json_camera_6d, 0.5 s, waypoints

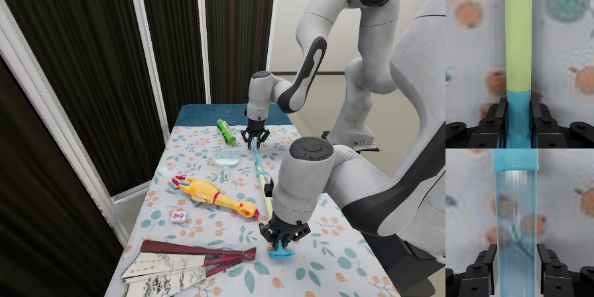R 148 -14 899, 0 81 59, 100 -2 2, 28. L 159 263 526, 1 81 59, 100 -2 1, 15. Camera 550, 0 -81 -59
{"right": {"position": [0.148, -0.014, 0.899], "rotation": [-0.025, -0.592, 0.805, 1.000, -0.016, 0.019], "gripper": 0.028}, "left": {"position": [0.159, 0.263, 0.526], "rotation": [-0.022, -0.590, 0.807, 1.000, -0.018, 0.014], "gripper": 0.015}}

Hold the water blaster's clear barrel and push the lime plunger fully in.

{"right": {"position": [0.147, -0.014, 0.899], "rotation": [-0.059, -0.588, 0.807, 0.998, -0.036, 0.047], "gripper": 0.000}, "left": {"position": [0.171, 0.218, 0.585], "rotation": [-0.059, -0.583, 0.810, 0.998, -0.040, 0.044], "gripper": 0.000}}
